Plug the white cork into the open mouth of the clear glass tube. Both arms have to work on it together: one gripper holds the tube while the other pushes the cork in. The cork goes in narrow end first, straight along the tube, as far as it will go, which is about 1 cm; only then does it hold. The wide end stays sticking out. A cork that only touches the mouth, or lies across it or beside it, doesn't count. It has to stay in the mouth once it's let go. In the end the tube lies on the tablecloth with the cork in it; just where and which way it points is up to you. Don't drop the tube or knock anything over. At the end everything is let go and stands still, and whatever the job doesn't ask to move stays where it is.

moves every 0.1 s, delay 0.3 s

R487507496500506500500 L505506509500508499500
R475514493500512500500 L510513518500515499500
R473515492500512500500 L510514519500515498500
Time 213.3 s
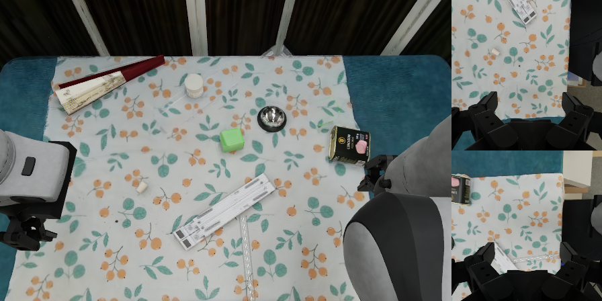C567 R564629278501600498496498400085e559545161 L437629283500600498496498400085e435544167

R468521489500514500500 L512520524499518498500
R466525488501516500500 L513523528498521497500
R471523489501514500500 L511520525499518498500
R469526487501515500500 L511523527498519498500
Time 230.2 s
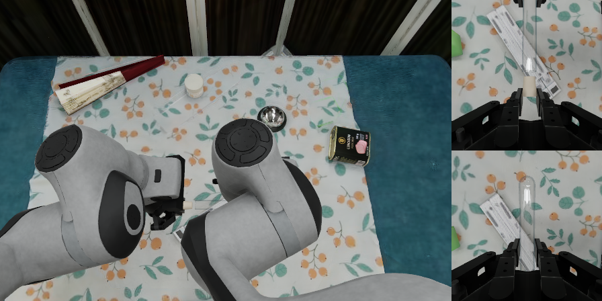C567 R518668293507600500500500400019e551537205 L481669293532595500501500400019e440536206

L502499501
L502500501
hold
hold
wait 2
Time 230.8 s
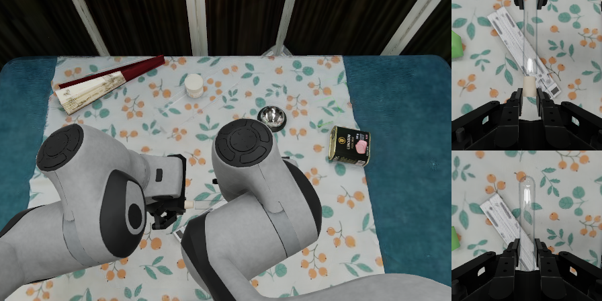C567 R518668293507600500500500400019e551537205 L482669293533595500501500400019e440536206

hold
L499499500
L499498499
L499498499
L499498499
L499498499
L499498499
L499498499
L499498499
L499498499
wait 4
L499500498
L499501498
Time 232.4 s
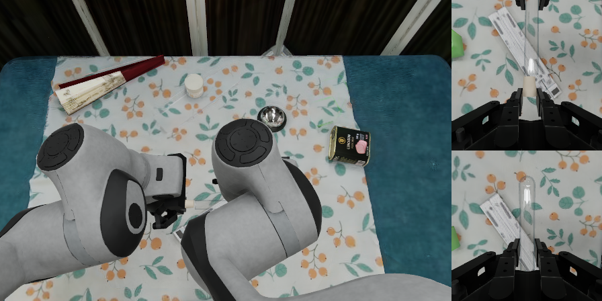C567 R518668293507600500500500400019e551537205 L482669293533594500501500400019e440536206

L499501497
L500501497
L500501497
L499501498
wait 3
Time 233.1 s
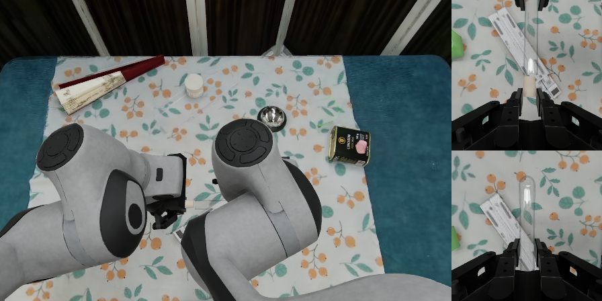C567 R518668293507600500500500400019e551537205 L482669293533594500501500400019e440536206

hold
L501499500
L502499500
L504500500
L505500500
L506500500
L507500501
L510500501
L512500502
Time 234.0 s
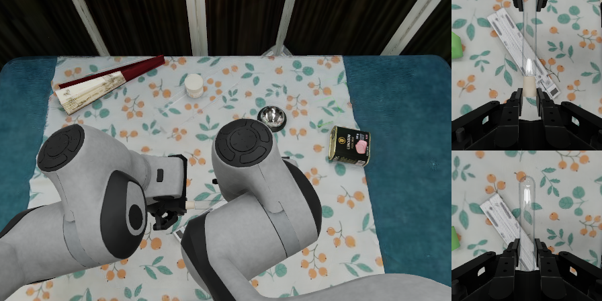C567 R518668293507600500500500400019e551537205 L483669293533594500501499400019e440536206

R496500500 L515500502
R493499500 L517500503
R490499501 L517500503
R488499501 L518501504
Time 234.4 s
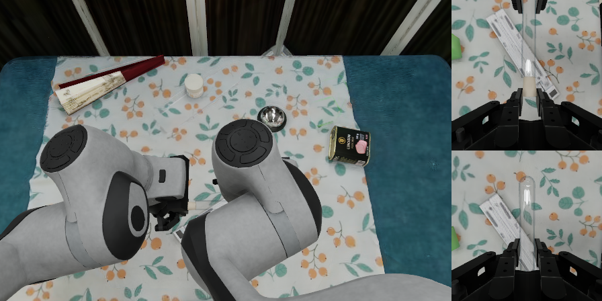C567 R518668293507600500500500400019e551537205 L483669292533594499501499400019e440536206

R485499502 L520501504
R485499502 L520501505
R485499502 L520501505
R485499502 L520501505
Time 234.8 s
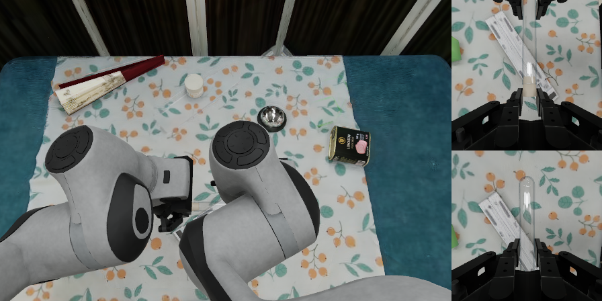C567 R517669292508600500501500400019e551537205 L485669292533595499501499400019e440536206

R485499502 L520501505
R485499502 L520501505
R485499503 L520501505
R485499502 L520501505
R485499502 L520501505
R485499502 L520501505
R490499503 L515501504501500500528
R495499503 L510501504501500500528
R499499503 L506501504501500500528
R503499502 L501501505501500500520
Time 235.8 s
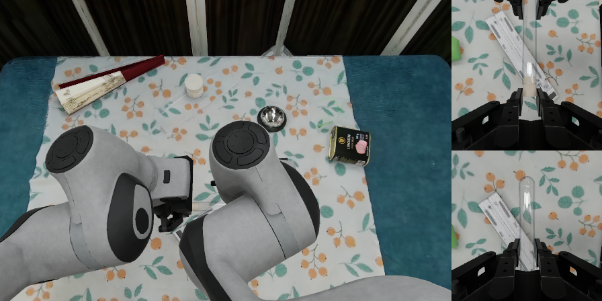C567 R517669292508600500501500400019e551537205 L485669292532595499502499400019e440536205

R512505496 L495500506501499500512
R521511490 L491499506
R530519483 L482495506
R536523478 L475491505
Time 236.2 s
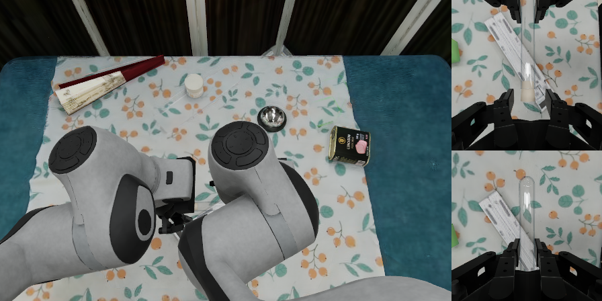C567 R517669292507600500501500400019e551537205 L486668291532595499501499400045e440536205

R534521480 L473490503
R533523480 L469486502
R532526481500499499490 L467484500
R531528482 L466483500
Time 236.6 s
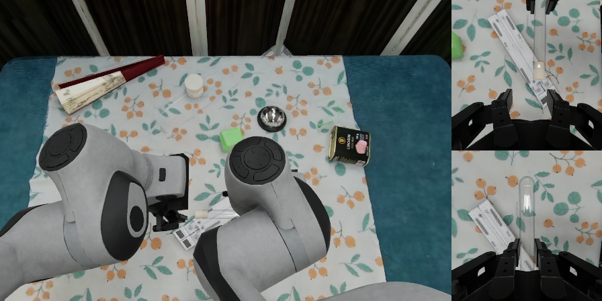C567 R523674288507600499500499400019e552537205 L482667293532595500503499400047e439536204

R529534484 L468484500
R525537487 L472486500
R519538490 L477489499
R512530494 L483493499
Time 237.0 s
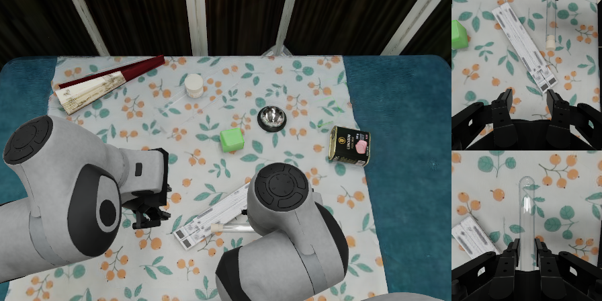C567 R531682282507600500499500400019e552537206 L474663293533595500503498400047e437536199

R506527497499501500490 L487496500
R503524500 L490498500
R502522501 L491499501
R502521502 L491500501
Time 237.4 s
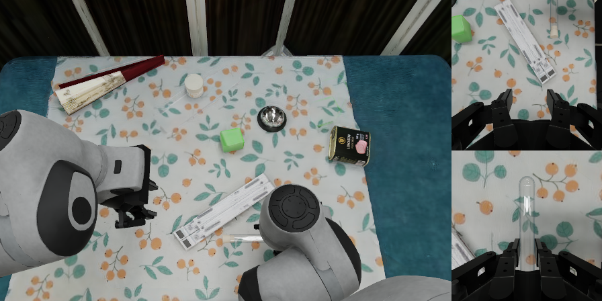C567 R537691278508600500501500400019e554538212 L468659293533594500504499400047e436536194

R501518503 L491500502
R501517505 L492500502
R500516506 L493500502
R500515506 L494500501
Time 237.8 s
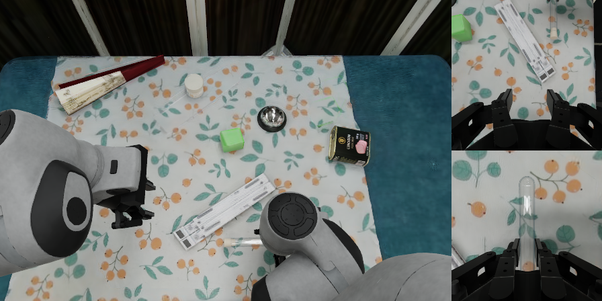C567 R538696277509600501502500400019e556539219 L467659292533595500503499400047e436537193

R499513505 L494500501
R499511504 L495500501
R498510504 L497500501
R498508504
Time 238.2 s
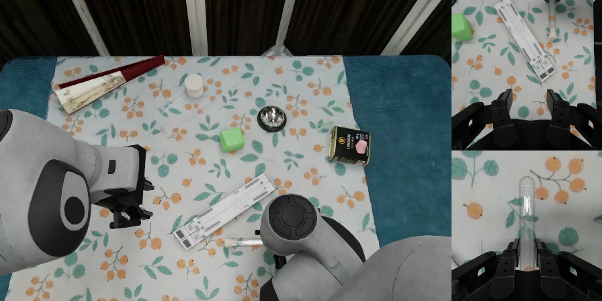C567 R538699277508600500501500400019e558541224 L467659292533595500503499400047e436537193

R498507505
R499506505
R499505505
R500505504
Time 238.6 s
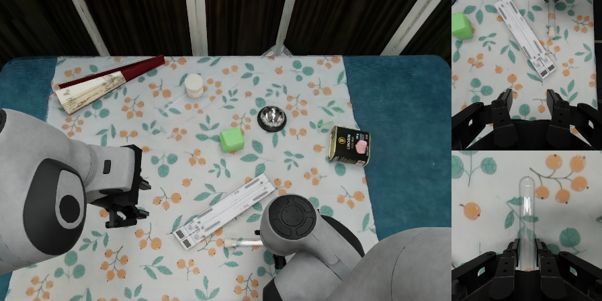C567 R538700277508600500501500400019e558542226 L465659293533595500502500400047e436537193

R499505504
R499505503
R499504502
R499502501
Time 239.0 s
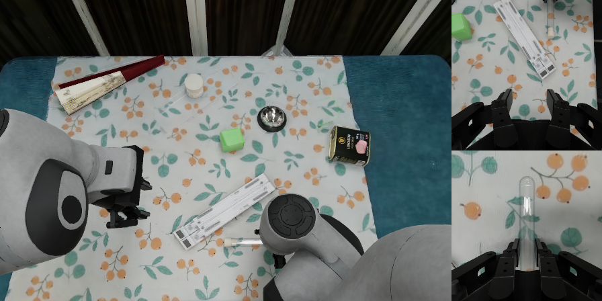C567 R538700277508600500501500400019e558542227 L466659293532595500501500400047e436537193

hold
hold
R500500500500500499523
R500500500500500499523
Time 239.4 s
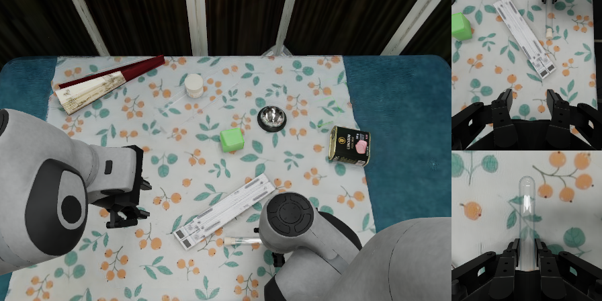C567 R538701278508600500500500400019e559543229 L465659293532595500501500400047e436537193

R500500500500500499523
R501500500500500499514
R502499500500500499506
R502499499
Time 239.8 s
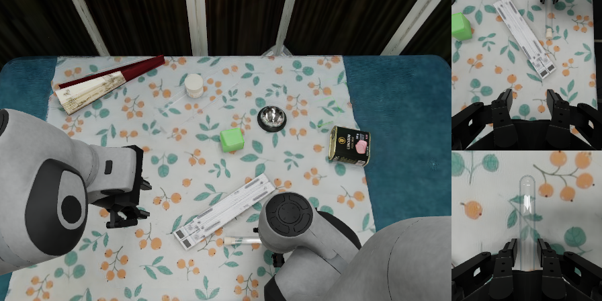C567 R538702278508600500500500400032e558543229 L465659293532595500501500400047e436537193

R502499499
R502499499
R502499499
R502499499
R502499499
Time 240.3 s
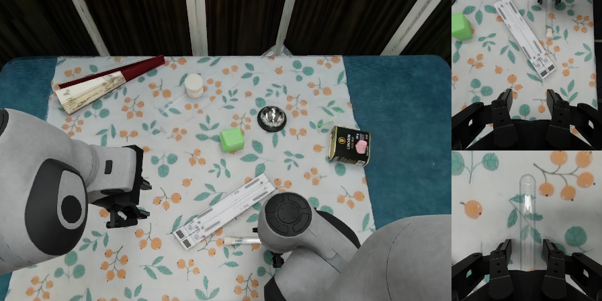C567 R537702278508600500500500400042e558543230 L465659293532595500501500400047e436537193

hold
R501491500
R501484500
R502466500
R506451499
R514437498
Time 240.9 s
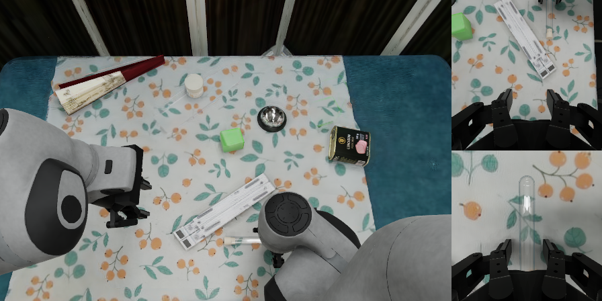C567 R538701278509600499500499400042e558542228 L465659293532595500502500400047e436537193

R521428496502497499500
R524435494503497499500
R522444493503497499500
R516465492503498500500
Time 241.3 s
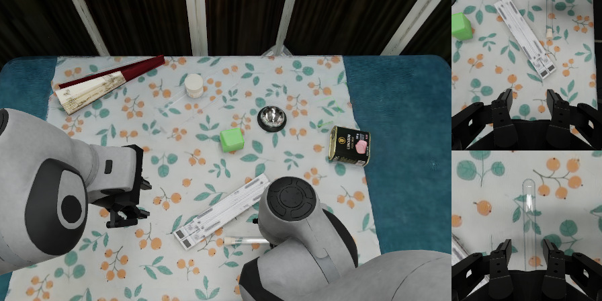C567 R537690279508600497498497400042e555539215 L465659293532595500502500400047e436537193

R511482492
R506494492
R504499492
R502501494
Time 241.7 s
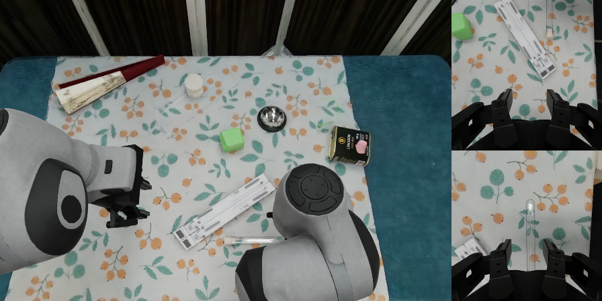C567 R542675280510599500499500400042e553537194 L465659293532595500502500400047e436537193

R502500495
R502499497
R502498498
R501498499
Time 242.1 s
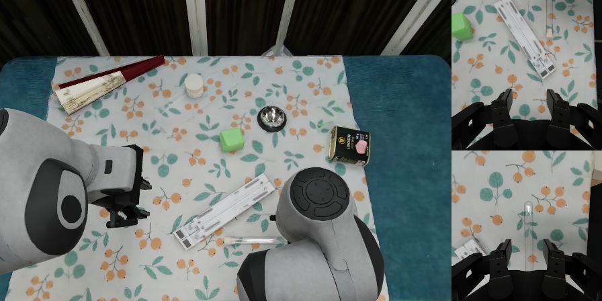C567 R543674279510600500499500400042e552537190 L465659293532595500502500400047e436537193

hold
hold
hold
hold
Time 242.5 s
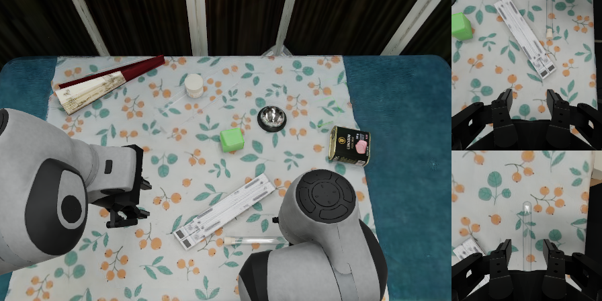C567 R543674278509600500500500400042e552537189 L465659293532595500502500400047e436537193

hold
hold
hold
hold
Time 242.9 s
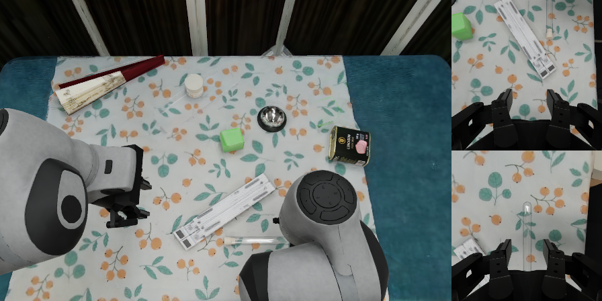C567 R544674278509600500500500400042e552537189 L465659293532595500502500400047e436537193

hold
hold
hold
hold
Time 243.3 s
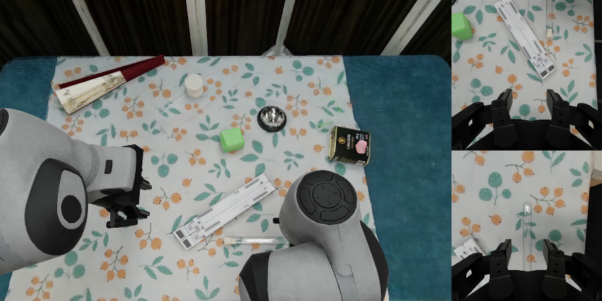C567 R544674278509600500500500400042e552537189 L465659293532595500502500400047e436537193

hold
hold
hold
hold
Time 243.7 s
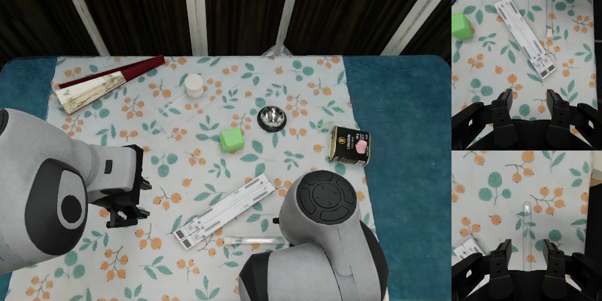C567 R543674278509600500500500400042e552537189 L465659293532595500502500400047e436537193

done
